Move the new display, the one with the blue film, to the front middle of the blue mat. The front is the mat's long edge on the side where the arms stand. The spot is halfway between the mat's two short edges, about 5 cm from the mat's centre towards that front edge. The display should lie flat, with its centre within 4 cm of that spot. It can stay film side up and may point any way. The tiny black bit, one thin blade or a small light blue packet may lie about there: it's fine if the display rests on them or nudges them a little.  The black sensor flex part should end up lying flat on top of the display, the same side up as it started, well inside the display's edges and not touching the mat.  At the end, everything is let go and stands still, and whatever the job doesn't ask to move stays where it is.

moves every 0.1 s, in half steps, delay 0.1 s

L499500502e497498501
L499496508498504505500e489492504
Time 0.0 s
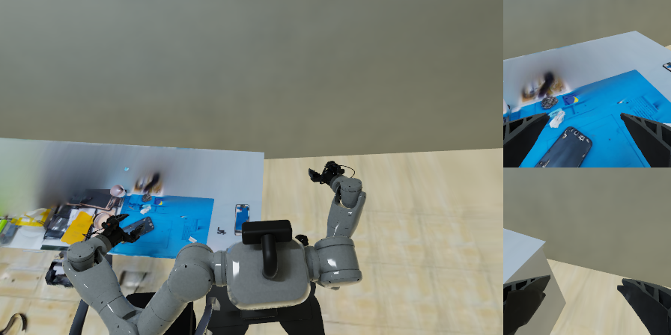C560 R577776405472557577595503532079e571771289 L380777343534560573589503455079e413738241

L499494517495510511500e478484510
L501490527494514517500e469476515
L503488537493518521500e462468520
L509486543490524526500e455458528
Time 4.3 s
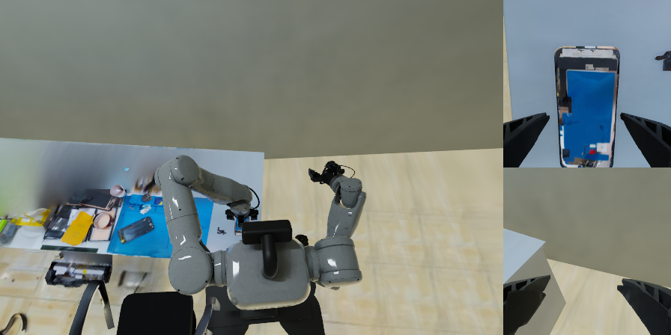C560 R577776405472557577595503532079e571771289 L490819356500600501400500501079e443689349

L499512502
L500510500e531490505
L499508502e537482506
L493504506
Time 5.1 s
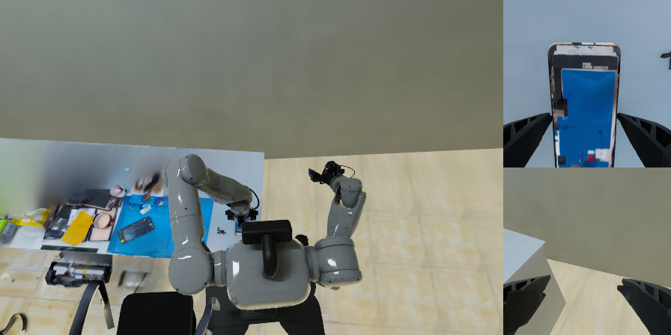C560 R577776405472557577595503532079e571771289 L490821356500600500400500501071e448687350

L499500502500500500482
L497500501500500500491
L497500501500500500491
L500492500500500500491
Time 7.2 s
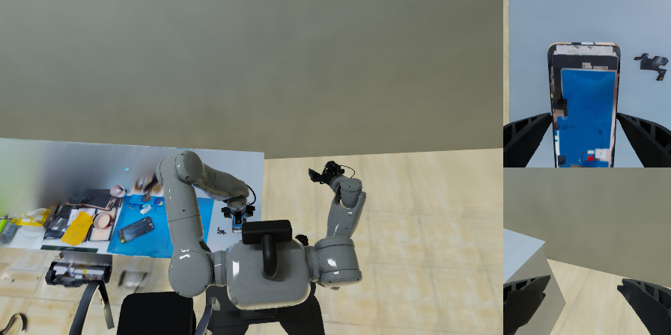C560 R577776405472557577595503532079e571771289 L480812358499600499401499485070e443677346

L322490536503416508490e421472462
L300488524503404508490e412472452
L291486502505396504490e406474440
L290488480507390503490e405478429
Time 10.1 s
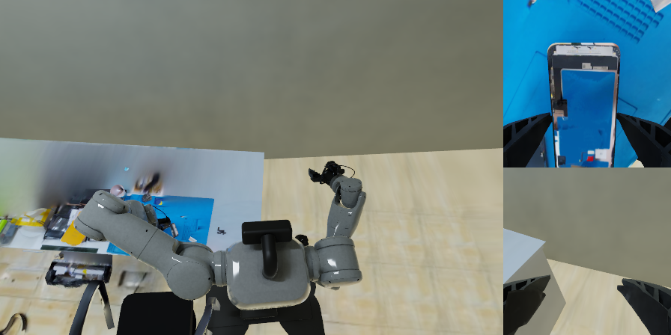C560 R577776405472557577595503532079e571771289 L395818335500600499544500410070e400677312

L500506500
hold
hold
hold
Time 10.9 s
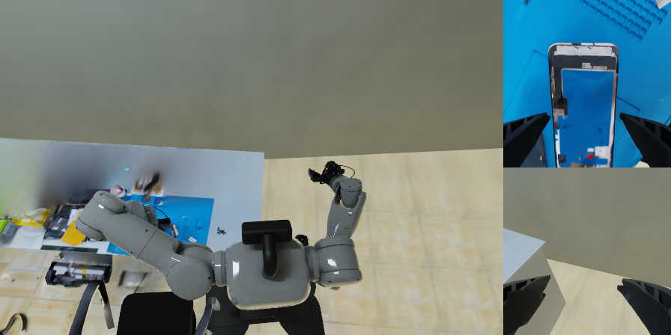C560 R577776405472557577595503532079e571771289 L395819336500600500544500410078e400677312

hold
hold
L500492500
L500484500
L502474501
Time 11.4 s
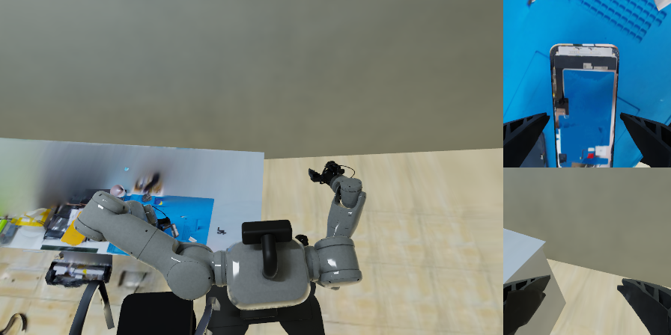C560 R577776405472557577595503532079e571771289 L395817336500600500544500410078e400675312

L502468501
L500466500
L501466498
L503480499
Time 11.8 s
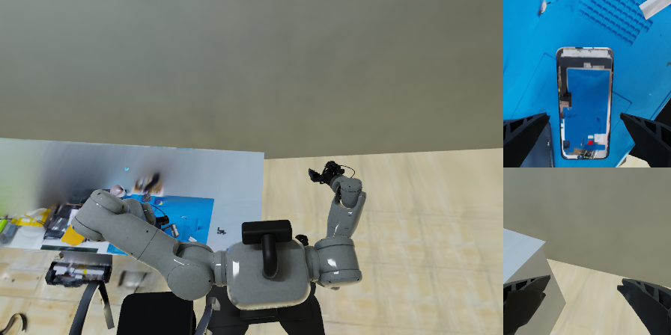C560 R577776405472557577595503532079e571771289 L395811336500600500544500410078e402671311

L502494501
hold
hold
L523498512501508498500e509496513
L587500546505526494500e529494544
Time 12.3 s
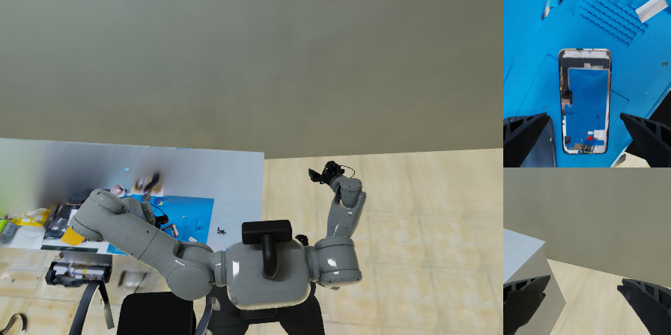C560 R577776405472557577595503532079e571771289 L396810336500600500543500409078e405670314

L677506569509546484500e552498578
L755516551506560472500e571510600
L793520502501564463500e581524602
L770514459497556463500e575530586
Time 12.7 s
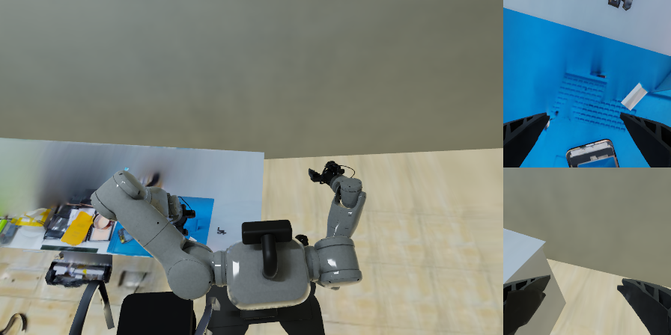C560 R577776405472557577595503532079e571771289 L440812347517598503506502400078e414671327

L684506447494536473500e552526554
L579502470495516487500e522514523
L519502493
hold
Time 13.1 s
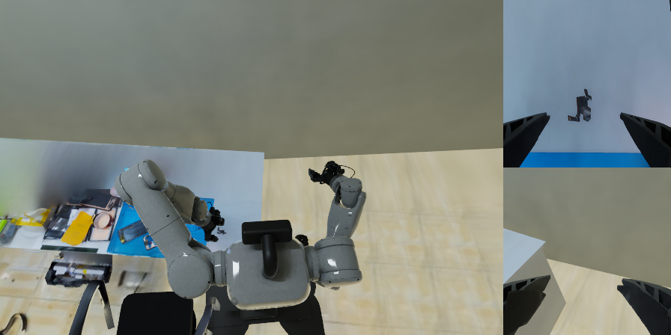C560 R577776405472557577595503532079e571771289 L463813341529596497490500400078e422674336

hold
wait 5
L500506500500500500494
L500512500500500500494
L502516501502500501488
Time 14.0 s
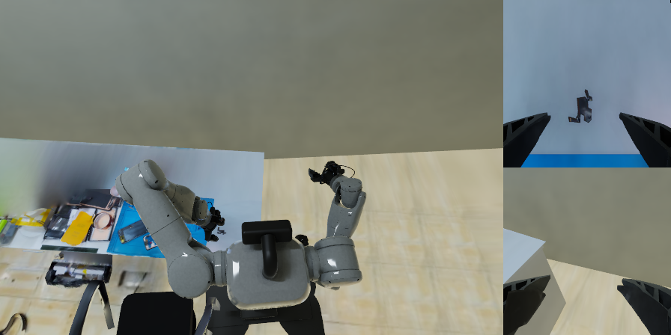C560 R577776405472557577595503532079e571771289 L463814341529596496490499401074e423675337

L502518501502500501488
L500518500500500500488
L499518502500500500488
L499514502500500500488
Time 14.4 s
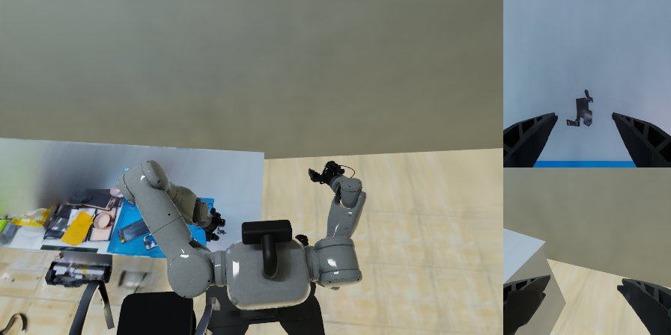C560 R577776405472557577595503532079e571771289 L463818341529596497490500401056e423678338

L500512500500500500488
L500512500500500500488
L500510500500500500488
L500506500500500500490
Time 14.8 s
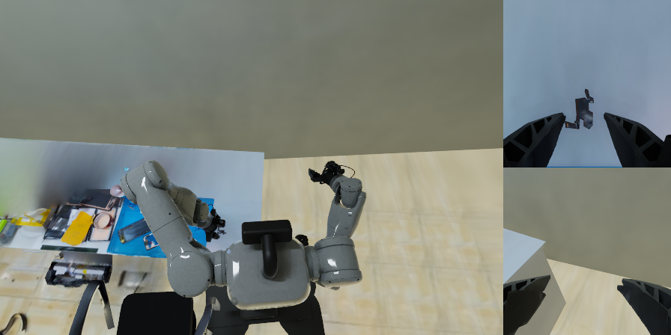C560 R577776405472557577595503532079e571771289 L463820341529596497490499401038e423680339

L499504502500500500494
L501502503500500500488
L502502501502500501488
L500500500500500500488
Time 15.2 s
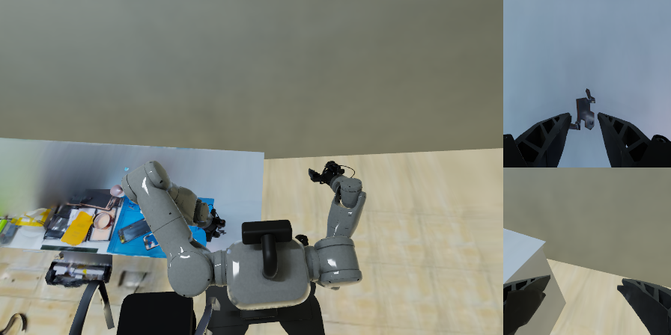C560 R577776405472557577595503532079e571771289 L463821341529596497490500401023e423681339

L499500497500500500488
L498500499500500500489
L498500499500500500490
L498500499500500500494
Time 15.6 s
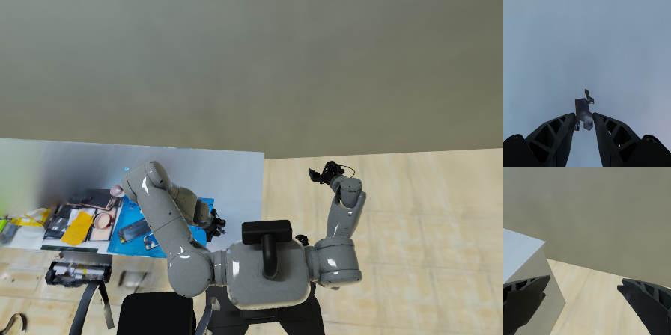C560 R577776405472557577595503532079e571771289 L464821341529596497490500401018e423681339

L498500499500498500494
L498492499500498500494
L498484499500500500504
L498476499
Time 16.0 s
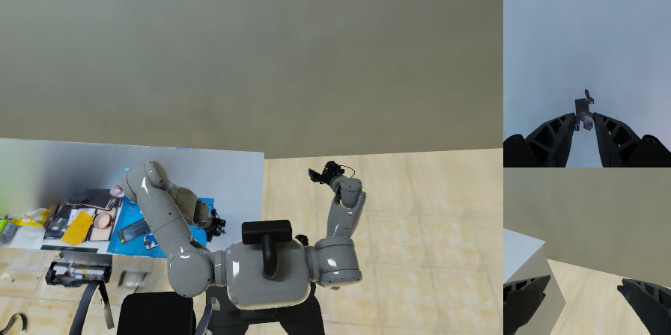C560 R577776405472557577595503532079e571771289 L464819341530595497490500401018e423679338

L498470499
L497466501
L497466501
L496480500
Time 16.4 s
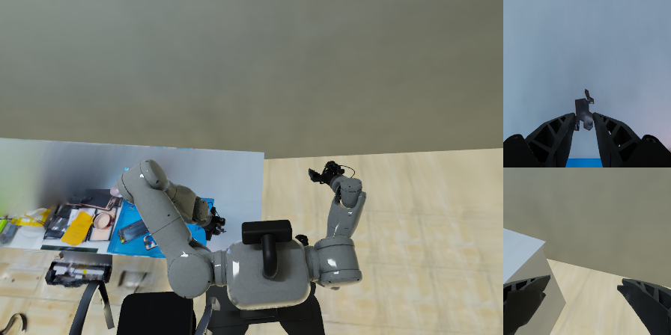C560 R577776405472557577595503532079e571771289 L464813341530595497489500401018e423675336

L496492500
hold
hold
hold
